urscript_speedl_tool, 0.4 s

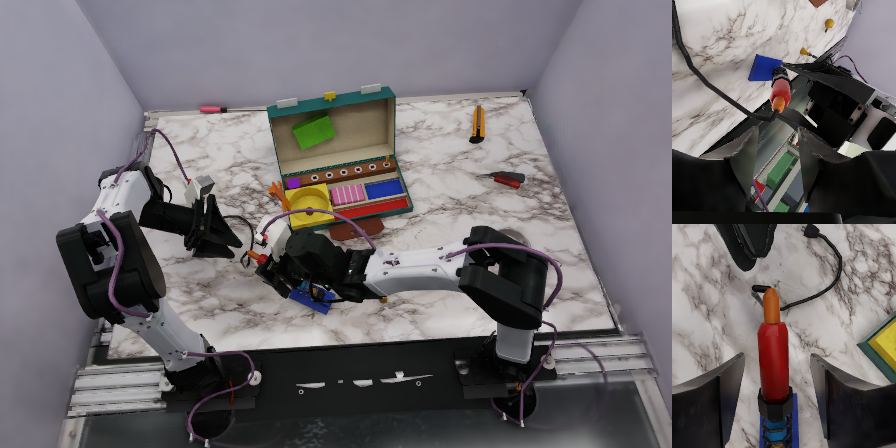R -144 795 334, -80 47 37, 42 0 91, 65. L -229 749 362, 82 57 5, 55 -81 18, 39. Camera 890, -1 88 48, 100 2 0

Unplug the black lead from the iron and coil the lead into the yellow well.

speedl(in_tool([0.000, 0.000, 0.000, 0.00, 0.00, 0.01]), a=5) # right
rq_move(183) # right
speedl(in_tool([0.010, 0.000, 0.019, -0.01, 0.03, 0.00]), a=5) # left
rq_move(143) # left
